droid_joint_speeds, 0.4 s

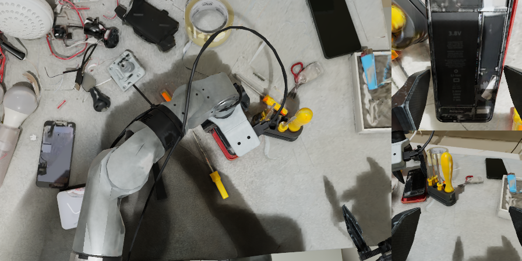R joints 17 -15 -71 -40 21 46 83, 163 -279 156, 89 37 -27, 38 -92 -2, 82. L joints -97 11 -99 49 -17 -15 -67, 323 -54 40, -1 -16 -99, -52 84 -13, 67. Camera 153 5 832, 18 0 -98, 1 -100 0

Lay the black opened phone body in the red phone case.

[0.00, 0.00, 0.00, 0.00, 0.00, 0.00, 0.00, 0.00, 0.03, -0.02, -0.01, 0.03, 0.02, -0.01, 0.03, 0.32]
